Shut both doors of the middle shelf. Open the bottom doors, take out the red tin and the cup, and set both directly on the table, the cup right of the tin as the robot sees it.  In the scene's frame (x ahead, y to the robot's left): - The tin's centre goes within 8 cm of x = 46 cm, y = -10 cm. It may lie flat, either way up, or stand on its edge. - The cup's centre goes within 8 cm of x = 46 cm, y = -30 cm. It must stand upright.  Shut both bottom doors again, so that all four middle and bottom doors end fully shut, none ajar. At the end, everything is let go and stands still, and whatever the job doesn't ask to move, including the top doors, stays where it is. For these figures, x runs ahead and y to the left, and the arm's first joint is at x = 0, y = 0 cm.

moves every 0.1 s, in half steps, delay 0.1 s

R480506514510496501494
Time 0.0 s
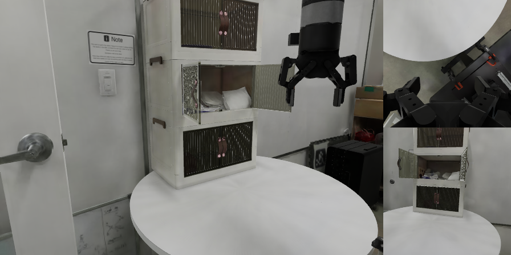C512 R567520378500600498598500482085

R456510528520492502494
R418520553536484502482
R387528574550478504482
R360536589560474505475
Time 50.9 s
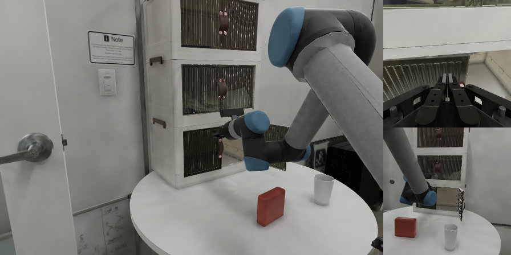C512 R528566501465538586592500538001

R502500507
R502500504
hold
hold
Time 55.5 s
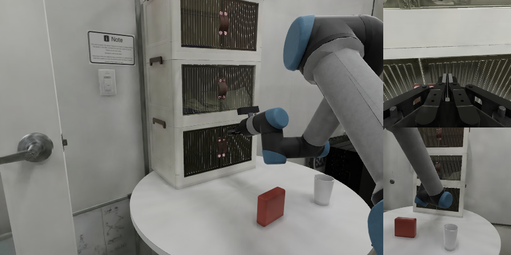C512 R544566512458538583589500545001

R494500498
R497500497
hold
hold
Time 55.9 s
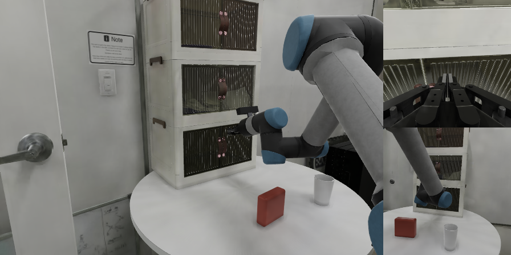C512 R543566512458538582589500545001

hold
R507496480
R516490461497500497499
R530480427491500495540
R543470400488500492540
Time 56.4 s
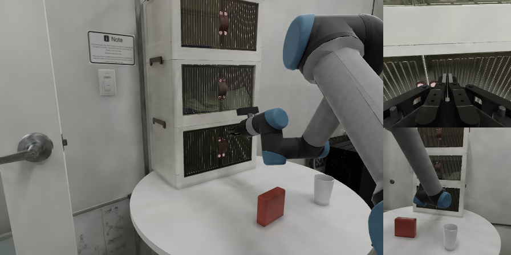C512 R544566509459540582589500545001

R552464381484500491540
R559462370484500491540
R552464383485500492540
R546468399487500494540
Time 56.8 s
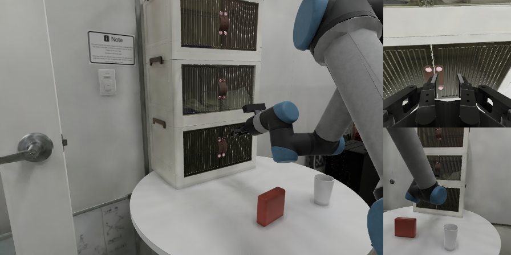C512 R549563497460546579589500545035

R533476430491500495540
R523482456496500496540
R513486477499500499532
R509490490500500500518
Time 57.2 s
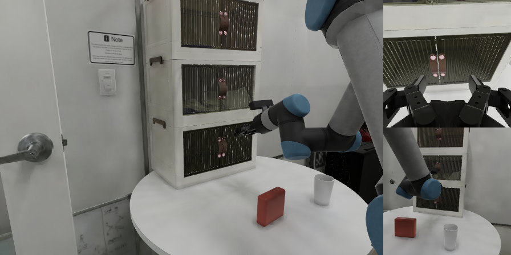C512 R553561487461550577589500545080

R505490497500500500505
R506492500
R504492501
R503494500
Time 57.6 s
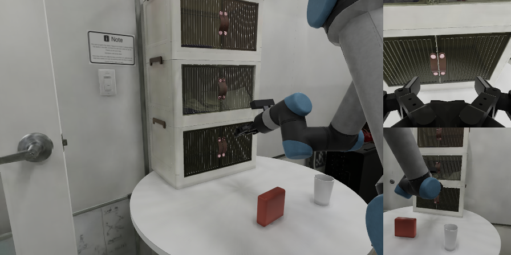C512 R553560486461551577589500545085

R501496501
hold
hold
hold
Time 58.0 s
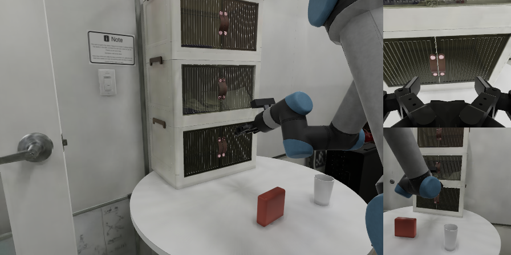C512 R554560486461550577589500545085

hold
hold
hold
hold
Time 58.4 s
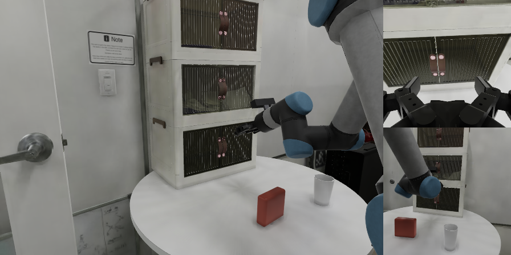C512 R554560486461550577589500545085

hold
hold
hold
hold
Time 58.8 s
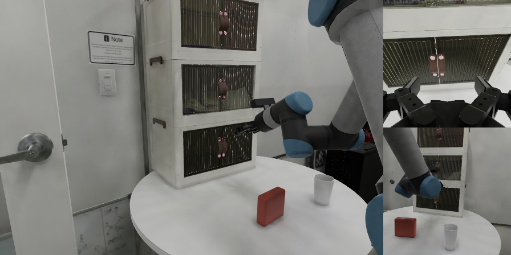C512 R554560486461550577589500545085

hold
hold
hold
hold
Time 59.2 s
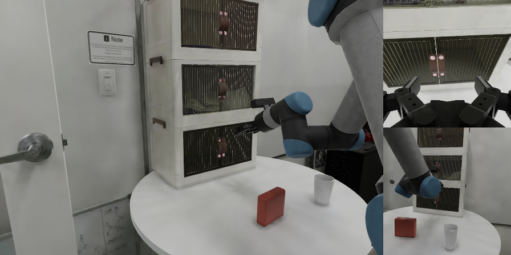C512 R554560486461550577589500545085

done
